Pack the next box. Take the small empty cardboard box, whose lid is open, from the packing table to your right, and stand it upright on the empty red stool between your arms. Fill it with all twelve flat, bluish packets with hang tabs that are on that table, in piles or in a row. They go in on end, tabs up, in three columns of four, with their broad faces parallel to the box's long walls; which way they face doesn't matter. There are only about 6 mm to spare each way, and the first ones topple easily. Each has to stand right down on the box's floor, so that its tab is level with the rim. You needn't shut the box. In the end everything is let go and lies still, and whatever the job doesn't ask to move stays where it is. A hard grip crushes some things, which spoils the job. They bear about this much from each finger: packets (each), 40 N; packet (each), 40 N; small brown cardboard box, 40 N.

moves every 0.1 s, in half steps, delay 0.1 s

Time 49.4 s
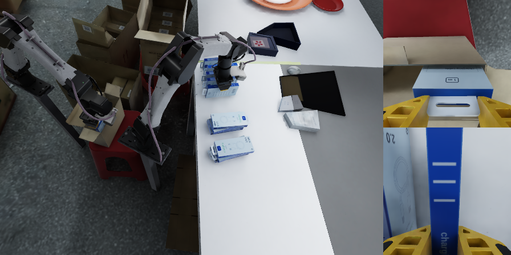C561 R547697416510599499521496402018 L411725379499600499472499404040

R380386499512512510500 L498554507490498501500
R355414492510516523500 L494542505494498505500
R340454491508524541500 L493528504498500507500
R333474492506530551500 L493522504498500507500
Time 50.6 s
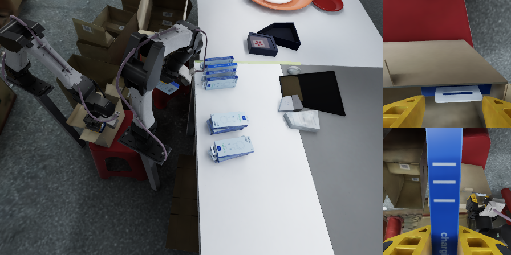C561 R479679409450586504490499400018 L411734380499600493473493404048

R451478512506516524500 L501430510497488497500
R468480510505510517500 L508388515492478491500
R480484508504508513500 L520340528480452478504
R483486505504506510500 L518316540472430472500
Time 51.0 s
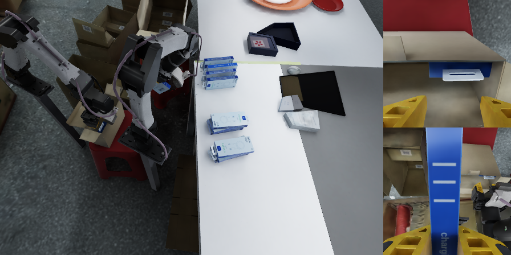C561 R473678409443581508484499401018 L409729382496600493476492403047

R486488505504504507500 L506314554467416476506
R486488505504504507500 L497320557464410479500
R488488505504502504500 L502328555461406481506
R491492502 L510332556458402481505
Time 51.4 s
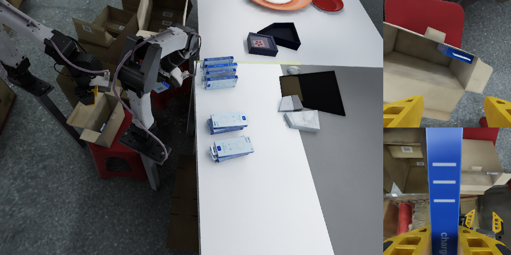C561 R472677410441580510482499402018 L411696392519596479517476404054

R496496501 L550348558457398480506
L592352559456394475500
L630374560457398474506
L647396558457400474500
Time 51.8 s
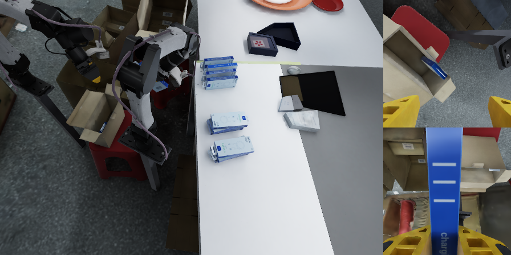C561 R471677410440579511482500402018 L420675403541588476557455431061

L642428552461410481505
L625446551464418487500
L593452542474436489500
L568452536482450489500
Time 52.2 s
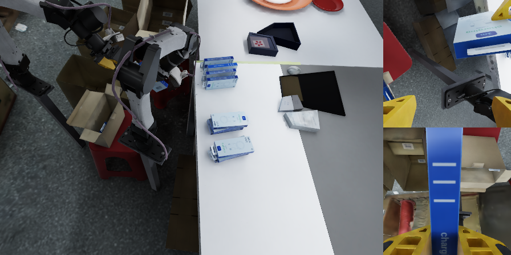C561 R471677410440579511482500402018 L443666410559579481573439469067

L539460524489466491500
L525466515495478491500
L515472513499486493500
L514472512502490493500
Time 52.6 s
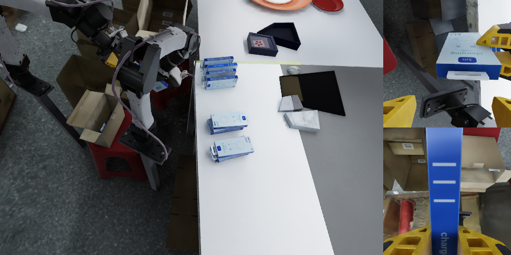C561 R471677410440579511482500402018 L448664412562577485576436484067

L512472510502492493500
L512472510502492493500
L508476509503494494500
L505486506
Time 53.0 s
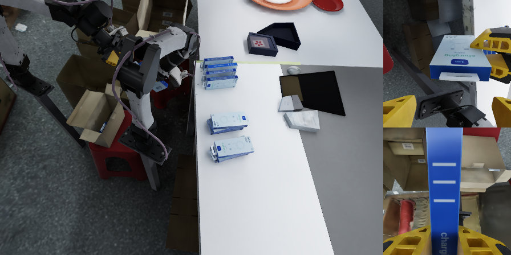C561 R471677410440579511482500402018 L449662413564576487575435486067

L501494504
hold
hold
hold
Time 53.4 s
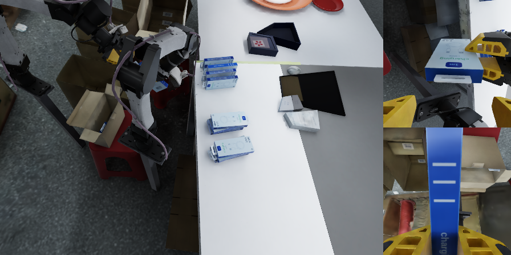C561 R471677410440579511482500402018 L450661414565575489574434487067

hold
L503506497499502499500
L510512496499502496500
L522526494497502494500
L524548491496504496500
L519564491496504504500
L508568490497504511500
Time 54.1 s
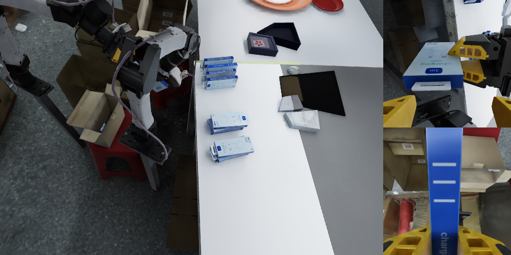C561 R471677410440579511482500402018 L455660414571569488568428487067

L500552492498502510500
L495536491498502507500
R497496503 L493532493497502506500
R497496503 L492532491497504506500
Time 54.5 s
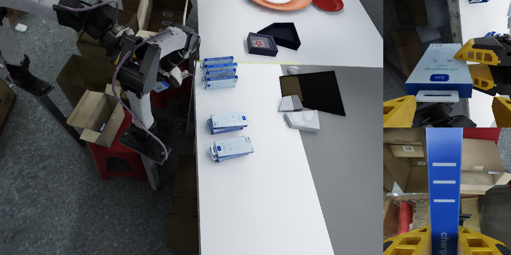C561 R472677410441580511482500402018 L456663414570571488569429487067

R497496503 L492532491497504506500
R497496503 L492532491498504507500
R494496503 L490528492498502507495
R493494504503502506500 L492524494498502507495
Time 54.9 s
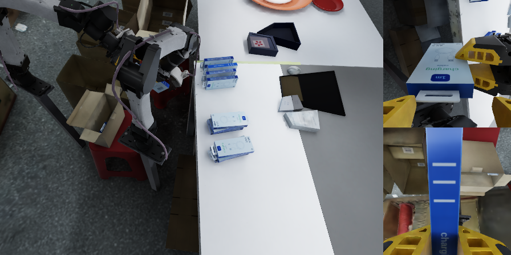C561 R472678410442581510482500402018 L456664413570570488569429487067

L496512496500502503490
L499500496500502500490
R503502497 L500496497499502499490
R503502497 L500494497499500499490
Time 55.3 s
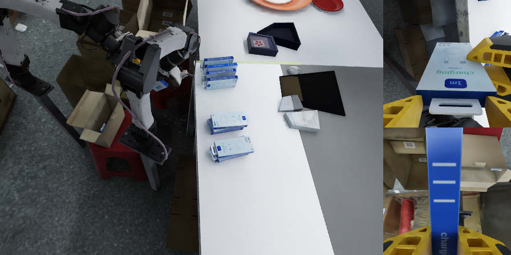C561 R471677411439578512482501402018 L455668413568573487571431487053

R503502497 L500496497499500499490
R503502497 L501496499500500500490
R503502497 L500496500500500500490
R503502497 L500496500500500500493
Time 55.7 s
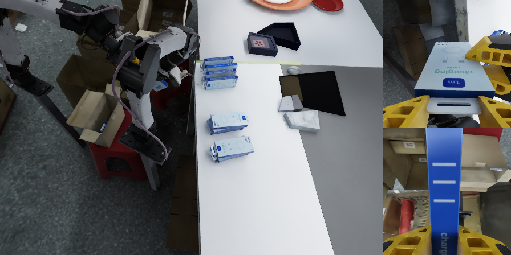C561 R471677411439579512482501402018 L456668413568572487571431487040

R503502497 L499498501500500500495
R503502497 L500496500500500500495
R503502497 L500496500500500500505
R503502497
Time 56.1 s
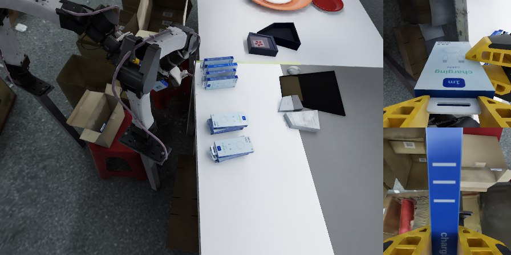C561 R471677411439579512482501402018 L456667413568572487571431487040

R503502497
R503502497
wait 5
R500502500500500500540
R500502500500500500540
R499500501500500500523 L506494500
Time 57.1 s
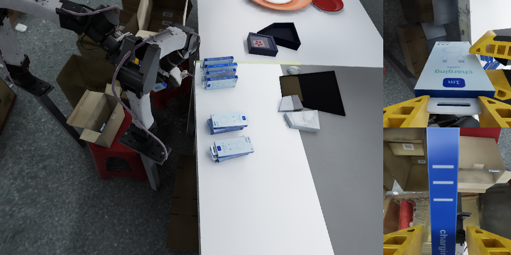C561 R471677410440579511482501402036 L455668413567573487572432487040

L506492500
L506492500
L506494500
L504494499
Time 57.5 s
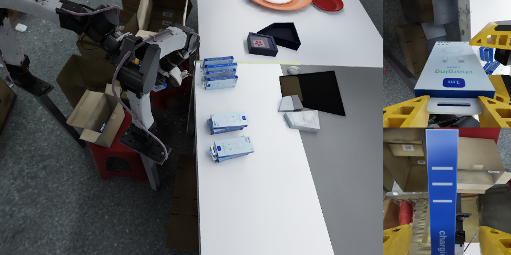C561 R472677410441580511482500402058 L455668413567573487572432487040

L503496500
hold
hold
R507488502 L494500497504508502500
R516478499 L489502494508514503500
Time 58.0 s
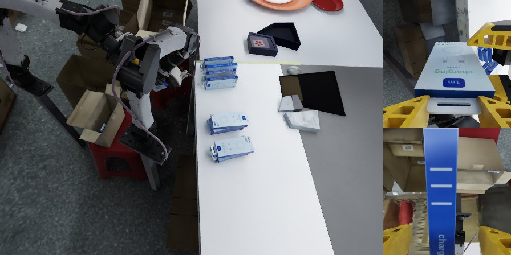C561 R472677410441580511482500402058 L455668413567573487572431487040

R549468509505496493500 L471508486517534509500
R585462528511492482500 L456510478523552517500
R625492548514480465500 L442510469532574520500
R649526556511472452500 L438510465537590520500
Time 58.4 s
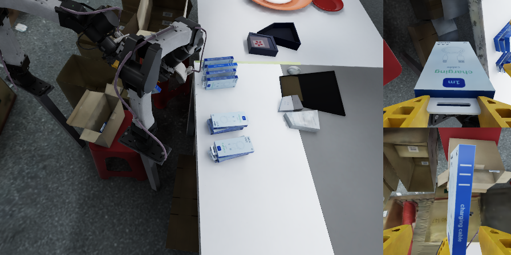C561 R476672411442580513481502402059 L451670412560578484574438474040

R664546556507468442495 L432518461540602520500
R672550552504468439495 L432526461541608522500
R678546544499468436490 L431530457541612525500
R682544540496470436490 L433528456541612525500
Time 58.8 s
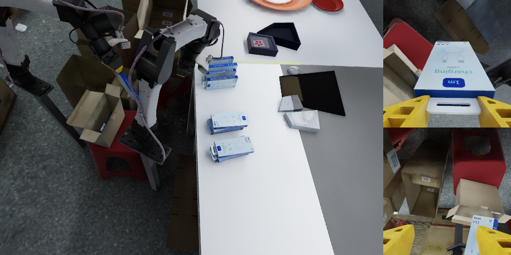C561 R502676422465593514495513401053 L437672407533592477558462428040

R685542531490472436490 L432528461541612522500
R689540526486474437490 L431530468544610522500
R675536514483476443491 L434542479544602522500
R661532507481480447495 L438554483541596522500
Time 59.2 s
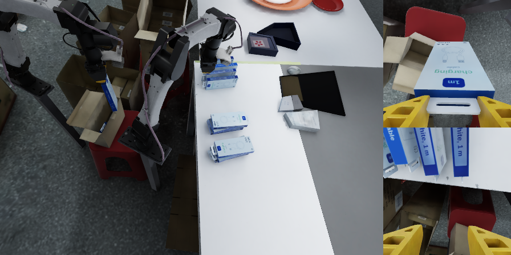C561 R529681430493599512510512401038 L424675399507598484513483402040

R620524498482484460500 L452570495533572519500
R591516496484488468500 L459584505526550517500
R558512496487490480500 L467584514518526516500
R540510499491494487500 L474570513512514513500
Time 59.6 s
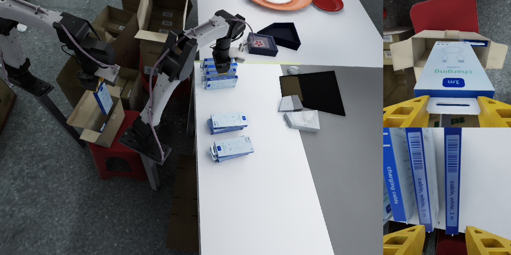C561 R544684431510599507517505402035 L419681396499600496480496402040

R528512498492496491500 L477548510508508512500
R523512498495496494500 L477534507507504510500
R523512498495498494500 L478526506507504510500
R521514500495498494500 L478524506507502510500
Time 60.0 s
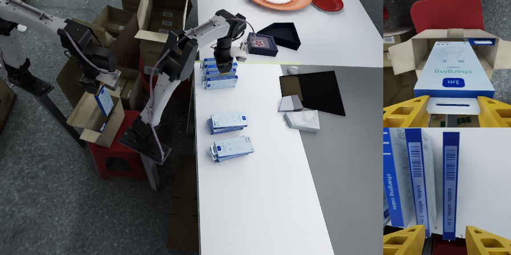C561 R547684431514599506519503402035 L419687396498600499475498403040

R518512499496498496500 L480524505507502510500
R511506498 L480524505505502512500
R507500499 L483520502504502510500
R504498502 L487512504503502506500
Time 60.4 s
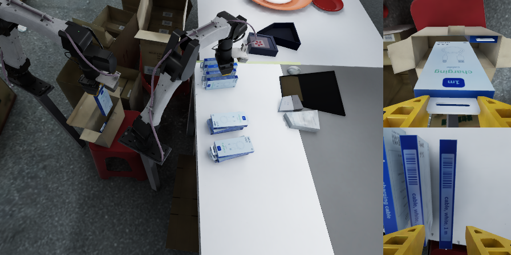C561 R549685430515599504520500402035 L417689397496600500475499403040

L491506502
L496500501
hold
hold
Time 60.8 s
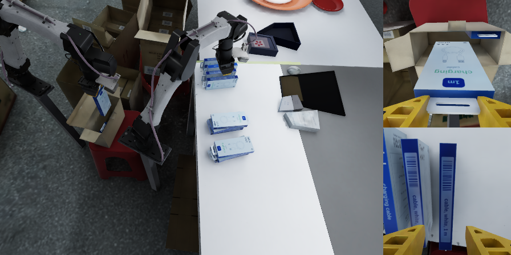C561 R550685430516599504520501402035 L416691397494600501474500403040

R494514497497500503500 L503506497500498500500
R490526492496502504500 L503514494
R485548487494502508500 L502524496
R477570478490502512500 L500534497500496500500
R478566479491502511500 L500536500
R484556485494502508500 L499534501
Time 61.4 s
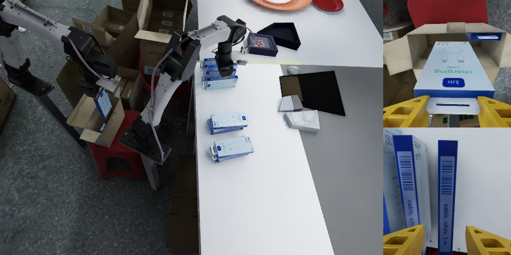C561 R549691430516599503520500402035 L416694397494600501473500404040

R488546490495502507500 L500532500
R488544490495502507500 L500532500
R488544490497502506500 L500530500
R486544488497502506500 L500528500
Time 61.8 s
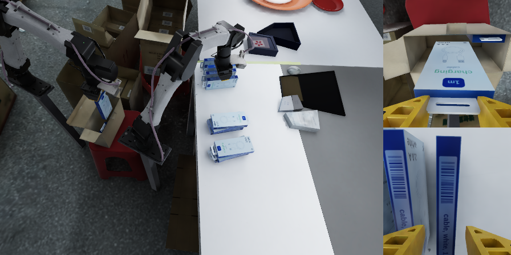C561 R550695431516599503520500402035 L416698397494600501474500404040

R488534490497502506495 L500520500
R490522492497502506495 L501512499
R493518495498502504494 L503506500
R494516497500502503500 L504506499
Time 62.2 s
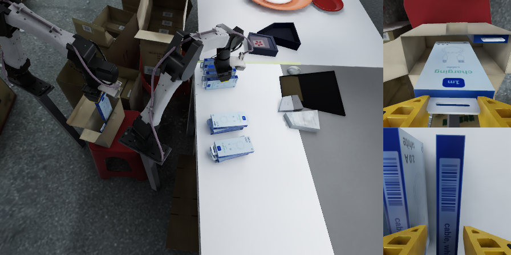C561 R550698431516599504520501402030 L415701397493600502474500404040

R494514497 L504506499
R490514492 L504506499
R488514490497502506500 L503504500
R488514490497502506500
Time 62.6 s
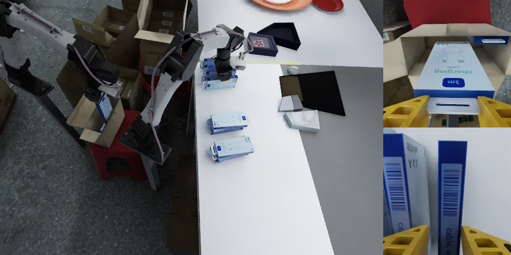C561 R551698432517598505520502402027 L416701397494600502474500403040

R488514490497502506500
R488514490497502506500
R489514491
R492508494
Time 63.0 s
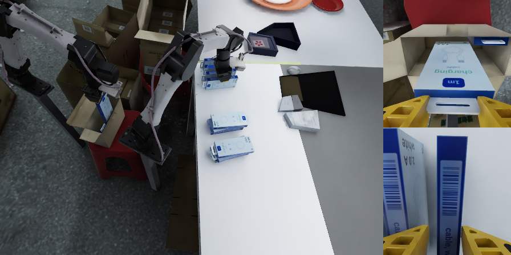C561 R550699431517599504520501402027 L416701397494600502475500403040

R496504498
hold
hold
hold
R497500500500500500495 L500510500
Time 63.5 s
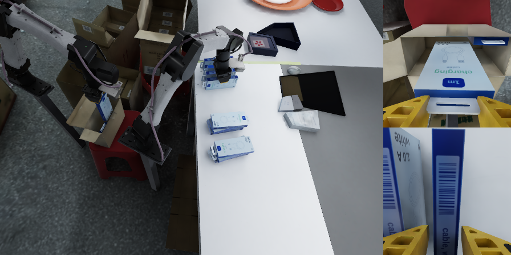C561 R550700431516599504520500402027 L416701397494600502475500403040

R497500500500500500495 L500518500
R499500499500500500490 L496538501
R501498501500500500490 L494554503
R501498501500500500493 L492566500
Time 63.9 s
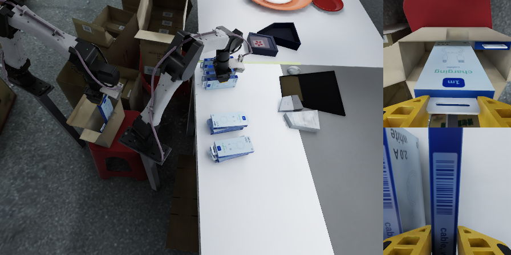C561 R549701430515599503520500402019 L417705397495600501475500403040

R501498501501500499494 L489572499
R501484501501500499495 L489574497
R501472501501500499495 L487574495
R489440499501500499505 L489570494497500503500
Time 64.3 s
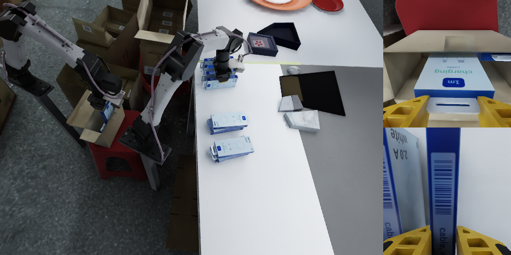C561 R549700430515599503520500402018 L416718397495600501476500403040

R479408500 L493564493493500501500
R445386502507502499500 L500554494487500498500
R415368499513504499500 L502548496483500496500
R378370497515508508500 L499536496485500498500
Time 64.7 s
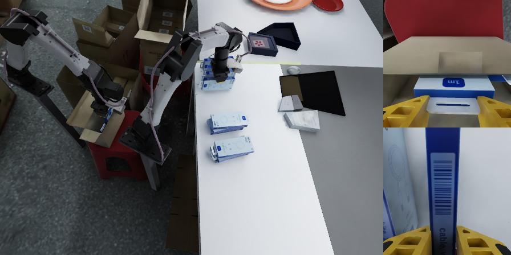C561 R545697426509600497518495402018 L416729396497600500476499403040

R355394486515512519500 L499526499489500499500
R345432476510520534500 L499512499493502501500
R341458471506524546500 L499504496493502501500
R337470470507528553500 L499502496493502501500
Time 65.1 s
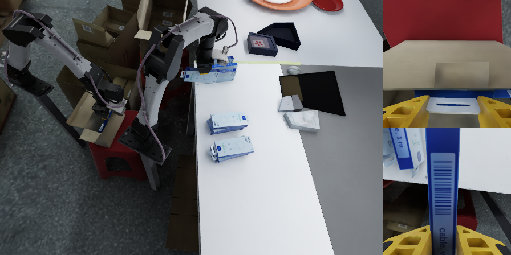C561 R521680422496600499513500401018 L416734396499600496476495403040

R333474471510532559500 L499502499493502501500
R327472471510532561500 L497500497494502503500
R327472471508532566500 L499500496494502503500
R343472476509530560500 L499500496496502501514
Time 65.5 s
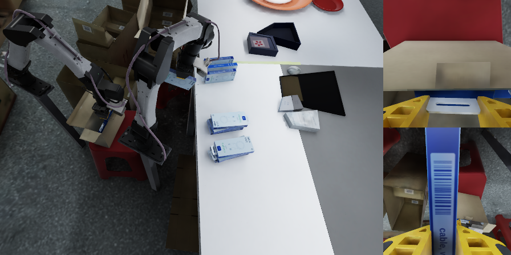C561 R496680415467594501498500400018 L416734396499600495476495403040

R359472479507528556500 L499500496496502501506
R394472491508520541500 L500486497
R424474499510516529500 L501470501
R456478505511510517500 L502430509499488496500
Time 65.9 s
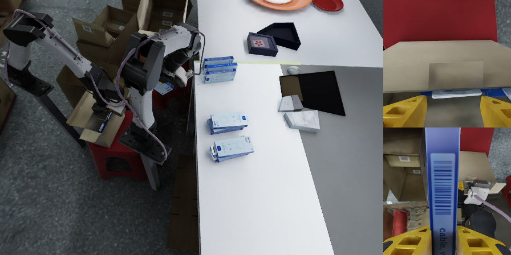C561 R476679409444583506485497401018 L415734395497600492475491404047

R473480506509506510500 L508388512493478490500
R484482506508502506500 L512338522484452477504
R487484504507500502500 L503314530476430471500
R490486504507498502500 L486310538472416472506
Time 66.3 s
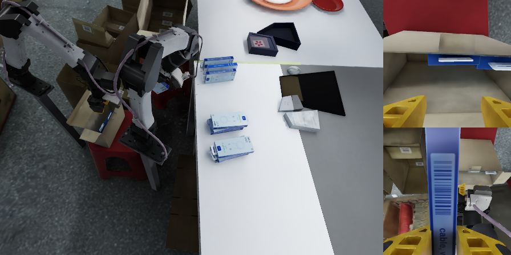C561 R473678410440580509481497402018 L414723397498599488483488402048

R490486504508498500500 L477316537468410477500
R493488504507498499500 L484322536464404479506
R494492503 L495326537461400478505
R497496500 L541344536460394477506
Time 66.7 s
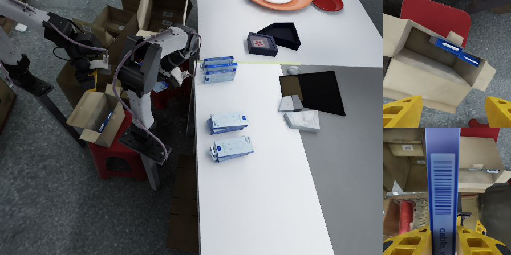C561 R472677410440579511482500402018 L411690405522594476528470409056

L589356535457390474500
L636380530457392474506
L656402531457396477500
L649432529462406486505
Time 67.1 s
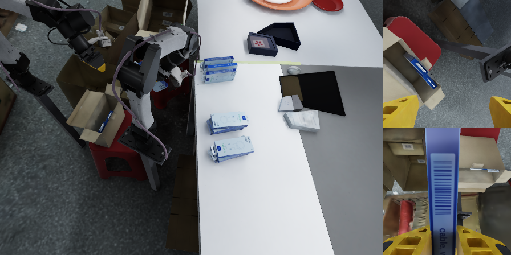C561 R472677410440579511482500402018 L426670409549584475560447441063

L633446533466412490500
L598450530476430489500
L572450526484446488500
L539458519492464491500
